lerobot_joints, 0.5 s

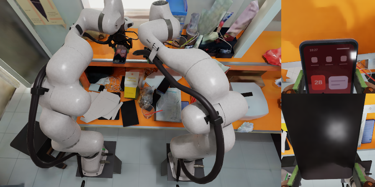R joints 7 -4 16 -100 3 89 25, 462 -94 421, -12 -2 -99, -2 -100 2, 85. L joints -1 3 -18 -93 0 97 -11, 552 121 415, 0 -1 -100, -8 -100 1, 80. Camera -162 -32 1156, 48 2 -87, 4 -100 -1
{"right_j1.pos": 6.5, "right_j2.pos": -4.5, "right_j3.pos": 16.2, "right_j4.pos": -100.0, "right_j5.pos": 2.8, "right_j6.pos": 89.4, "right_j7.pos": 25.2, "right_grip.pos": 93, "left_j1.pos": -0.6, "left_j2.pos": 3.3, "left_j3.pos": -17.7, "left_j4.pos": -93.5, "left_j5.pos": 0.4, "left_j6.pos": 97.2, "left_j7.pos": -11.4, "left_grip.pos": 88}

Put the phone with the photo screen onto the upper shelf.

{"right_j1.pos": 9.3, "right_j2.pos": 17.6, "right_j3.pos": 16.9, "right_j4.pos": -81.8, "right_j5.pos": -1.2, "right_j6.pos": 90.7, "right_j7.pos": 28.0, "right_grip.pos": 56, "left_j1.pos": 0.2, "left_j2.pos": 18.2, "left_j3.pos": -14.8, "left_j4.pos": -81.8, "left_j5.pos": 4.6, "left_j6.pos": 99.3, "left_j7.pos": -12.6, "left_grip.pos": 55}
